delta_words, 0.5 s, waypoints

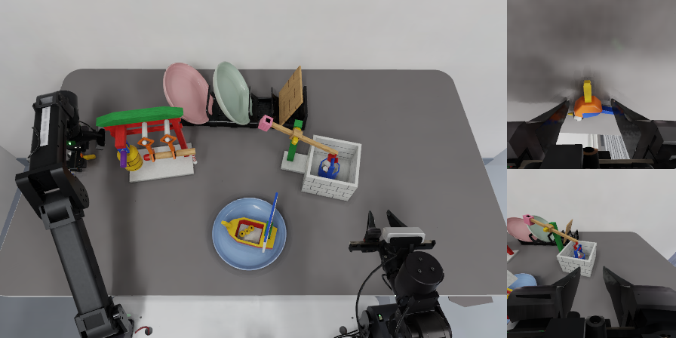R 289 691 232, -2 34 94, 100 1 2, 39. L -515 865 467, -24 97 -7, 19 -3 -98, 71. Camera 880, 1 89 45, 100 -1 0

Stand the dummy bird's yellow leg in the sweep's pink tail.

R right 0 tipaway 0 open 1 L left 3 down 2 away 1 tipaway 1 close 40
